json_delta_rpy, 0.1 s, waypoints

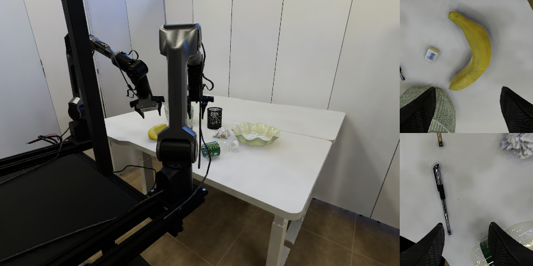R 296 -101 140, 7 4 -100, 58 -82 1, 43. L 213 100 126, 37 25 -89, -75 64 -13, 66. Camera -314 -659 376, 70 62 -36, 66 -75 -1

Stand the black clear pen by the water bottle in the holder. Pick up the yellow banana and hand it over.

{"right": {"position": {"x": 4.2, "y": 66.3, "z": -33.3}, "rotation": {"roll": -0.6, "pitch": 1.0, "yaw": 7.3}}, "left": {"position": {"x": -3.0, "y": 11.3, "z": -1.0}, "rotation": {"roll": 2.7, "pitch": 0.3, "yaw": 0.5}}}
